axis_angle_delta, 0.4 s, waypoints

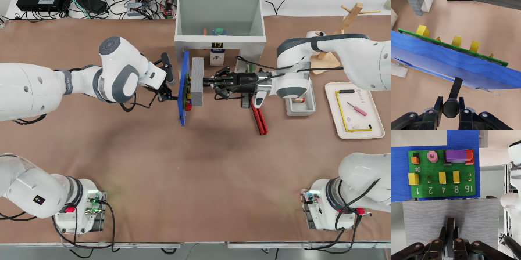R 376 -13 310, 6 100 -4, -100 6 1, 10. L 380 139 211, 9 -36 -93, -97 -24 0, 23. Camera -89 21 1043, 35 1 -94, 0 -100 -1

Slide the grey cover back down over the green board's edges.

right position: 1.3 2.0 0.7; rotation: 0.77 -0.17 -0.62 3.7; gripper: 0.0
left position: 0.0 0.0 0.0; gripper: 0.0
